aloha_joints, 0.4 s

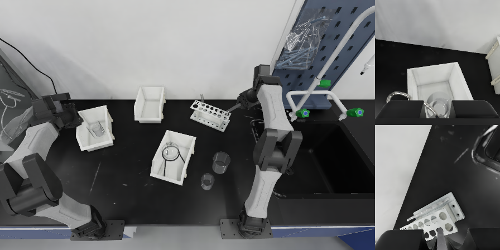R joints -8 117 119 -60 -3 58, 492 -312 203, 54 -1 -84, -76 -43 -48, 12. L joints 24 91 71 -15 17 7, 424 437 177, 83 6 -55, 11 -99 6, 5. Camera -112 -64 812, 62 0 -78, -1 -100 0
[0.424, 1.594, 1.246, -0.267, 0.298, 0.127, 0.07, -0.138, 2.035, 2.072, -1.045, -0.058, 1.008, 0.16]

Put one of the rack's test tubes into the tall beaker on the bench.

[0.254, 1.593, 1.346, -0.363, 0.231, 0.056, 0.00, -0.174, 1.973, 2.088, -1.057, -0.066, 0.898, 0.00]
